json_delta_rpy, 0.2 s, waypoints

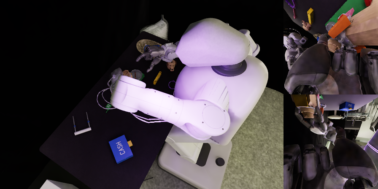R 429 -60 211, 27 87 -41, -71 -11 -70, 80, tips -61 -49 201, -59 -145 201, -25 -77 96, -5 -81 91, 14 -87 80. L 512 19 122, -4 -49 -87, 100 -7 0, 60, tips -49 61 200, -50 134 199, -22 72 103, -2 75 100, 16 82 87. Camera 62 534 1045, 27 -43 -86, -85 -53 0

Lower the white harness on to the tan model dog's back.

{"right": {"position": {"x": -0.2, "y": 0.1, "z": 0.2}, "rotation": {"roll": 0.0, "pitch": 0.1, "yaw": 0.0}, "grip": 0.88, "thumb": {"thumb_x": 0.0, "thumb_y": -0.2, "thumb_z": 0.0}, "index": {"index_x": 0.3, "index_y": 0.6, "index_z": 0.1}, "middle": {"middle_x": -0.1, "middle_y": -0.1, "middle_z": -0.1}}, "left": {"rotation": {"roll": 0.0, "pitch": -0.5, "yaw": -0.5}, "grip": 0.84, "thumb": {"thumb_x": -0.7, "thumb_y": -1.8, "thumb_z": 0.1}, "index": {"index_x": -0.4, "index_y": 0.9, "index_z": 0.0}}}
